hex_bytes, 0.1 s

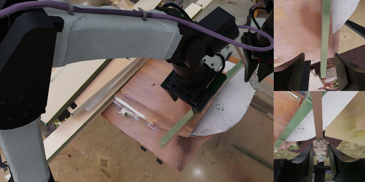R 294 491 399, -8 100 2, 99 9 -6, 28. L 102 481 312, 28 93 22, 71 -5 -71, 60. Camera 551, -4 81 59, 100 5 0

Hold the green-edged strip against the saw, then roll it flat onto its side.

800800800800800800FFF8017FD80880080080050D
